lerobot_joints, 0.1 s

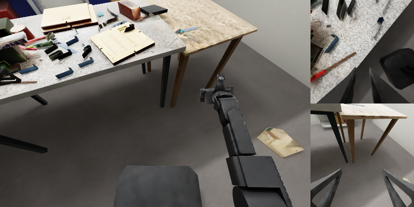R joints -6 9 1 -85 0 0 34, 610 -267 -50, 84 -8 -53, 1 -99 15, 100. L joints 33 -56 0 45 50 -62 -69, 555 588 85, 41 -21 -89, -45 -89 0, 32. Torso joints 40. Base. Camera 217 26 468, 51 0 -86, 1 -100 1
{"right_j1.pos": -5.9, "right_j2.pos": 8.7, "right_j3.pos": 0.7, "right_j4.pos": -85.3, "right_j5.pos": -0.2, "right_j6.pos": 0.5, "right_j7.pos": 33.8, "right_grip.pos": 100, "left_j1.pos": 32.7, "left_j2.pos": -55.6, "left_j3.pos": -0.4, "left_j4.pos": 45.2, "left_j5.pos": 49.6, "left_j6.pos": -62.1, "left_j7.pos": -68.5, "left_grip.pos": 32, "t1.pos": 40.0, "forward.pos": 0.0, "left.pos": 0.0, "turn_left.pos": 0.0}

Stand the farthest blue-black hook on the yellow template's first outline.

{"right_j1.pos": -5.9, "right_j2.pos": 8.7, "right_j3.pos": 0.7, "right_j4.pos": -85.3, "right_j5.pos": -0.2, "right_j6.pos": 0.5, "right_j7.pos": 33.8, "right_grip.pos": 99, "left_j1.pos": 32.7, "left_j2.pos": -55.6, "left_j3.pos": -0.4, "left_j4.pos": 45.2, "left_j5.pos": 49.6, "left_j6.pos": -62.1, "left_j7.pos": -68.5, "left_grip.pos": 32, "t1.pos": 40.0, "forward.pos": 8.8, "left.pos": 1.6, "turn_left.pos": -1.1}
